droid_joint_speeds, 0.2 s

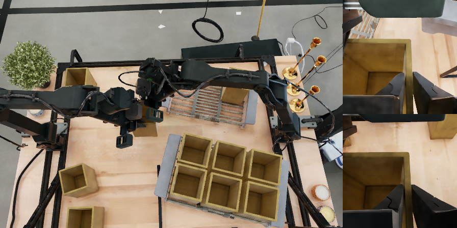R joints -9 121 119 -48 -6 -5, 72 87 236, 0 63 -78, 100 -2 -2, 6. L joints 1 79 70 -41 1 1, -8 88 238, -2 -63 -77, -100 2 1, 6. Camera -288 1 1034, 36 -1 -93, -4 -100 0

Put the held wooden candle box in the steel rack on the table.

[0.00, 0.00, 0.01, -0.02, 0.00, 0.00, 1.00, 0.00, 0.00, 0.00, 0.01, 0.00, 0.00, 1.00]
